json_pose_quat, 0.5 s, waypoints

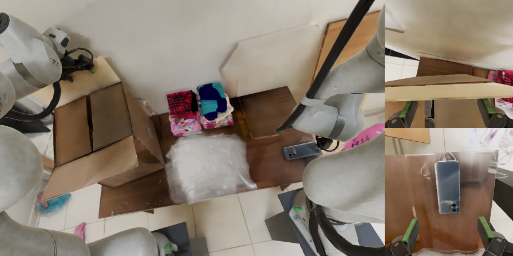R 259 -449 165, 0 0 -100, -99 11 0, 90. L 677 398 510, 43 4 -90, 12 -99 1, 90. Camera -8 2 1003, 51 4 -86, -24 -95 -18
{"right": {"position": [0.259, -0.449, 0.165], "rotation": [0.002, 0.668, -0.744, 0.000], "gripper": 0.090}, "left": {"position": [0.677, 0.398, 0.510], "rotation": [0.008, -0.973, -0.059, -0.224], "gripper": 0.090}}

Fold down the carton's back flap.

{"right": {"rotation": [0.002, 0.668, -0.744, 0.001]}, "left": {"position": [0.676, 0.398, 0.511], "rotation": [0.013, -0.973, -0.057, -0.223]}}
